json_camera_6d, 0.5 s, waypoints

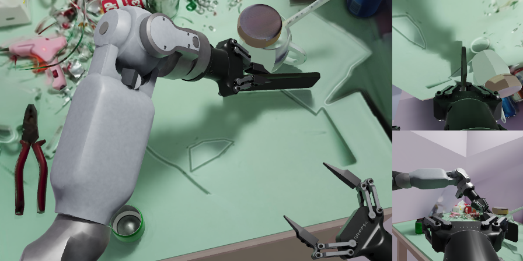R 161 88 890, -78 -61 13, 62 -74 26, 101. L 122 -91 1030, 69 10 71, -5 -98 18, 9. Camera 1008, 0 -36 -93
{"right": {"position": [0.161, 0.088, 0.890], "rotation": [0.059, -0.289, -0.956, 0.617, -0.742, 0.262], "gripper": 0.101}, "left": {"position": [0.122, -0.091, 1.030], "rotation": [-0.720, 0.160, 0.676, -0.050, -0.982, 0.180], "gripper": 0.009}}

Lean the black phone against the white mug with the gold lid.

{"right": {"position": [0.161, 0.087, 0.890], "rotation": [0.060, -0.289, -0.955, 0.618, -0.741, 0.263], "gripper": 0.101}, "left": {"position": [0.119, -0.083, 1.044], "rotation": [-0.723, 0.182, 0.667, -0.051, -0.976, 0.211], "gripper": 0.024}}
